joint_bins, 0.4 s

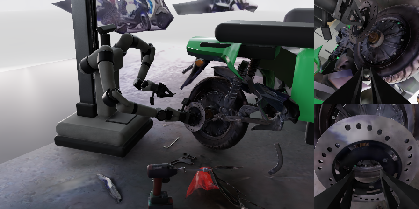R joints -30 32 -54 -85 37 -5 -17, 530 39 250, 50 82 -28, 86 -52 0, 49. L joints -49 63 -111 -129 -110 71 -43, 361 128 341, 96 -5 -27, -15 73 -67, 15. Camera 927 -1647 956, -33 88 -34, 94 35 0

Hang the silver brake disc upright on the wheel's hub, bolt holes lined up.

128 127 128 129 128 129 128 189 128 128 128 128 128 128 128 29
